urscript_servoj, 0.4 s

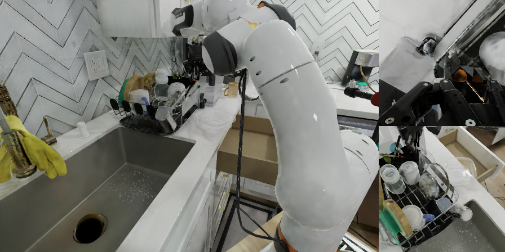R joints 7 38 -35 -62 23 104 -12, 747 -191 176, 16 -4 -99, 22 98 0, 35. Camera -103 368 426, 75 -47 -46, -53 -85 0
servoj([0.1198, 0.6695, -0.6129, -1.0802, 0.4082, 1.8221, -0.2093])
rq_move(154)

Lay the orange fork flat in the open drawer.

servoj([0.1250, 0.6621, -0.6173, -1.0866, 0.4038, 1.8186, -0.2101])
rq_move(153)
